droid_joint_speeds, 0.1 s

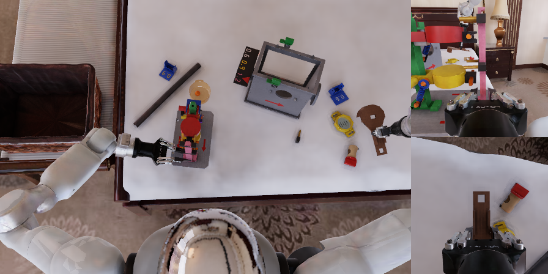R joints 50 29 -139 63 -84 23 30, 456 -621 77, 22 3 -97, -21 98 -2, 36. L joints 29 -40 38 -76 -45 -26 60, 363 52 88, -10 -96 -25, -99 11 0, 22. Camera 51 11 1278, 31 -1 -95, 0 -100 1

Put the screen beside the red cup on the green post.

[0.71, -0.23, -0.21, 0.61, -0.09, 0.24, -0.41, 1.00, -0.01, 0.00, 0.00, 0.00, 0.01, 0.01, -0.01, 0.78]
